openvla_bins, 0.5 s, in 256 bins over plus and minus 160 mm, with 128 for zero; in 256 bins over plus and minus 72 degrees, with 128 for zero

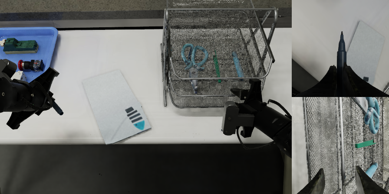R 241 3 722, -28 -39 88, 0 -91 -40, 33. L -242 8 649, 10 8 99, 60 -80 0, 11. Camera 703, -2 -57 -82

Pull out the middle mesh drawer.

127 127 131 128 128 128 0 128 128 128 128 128 128 0
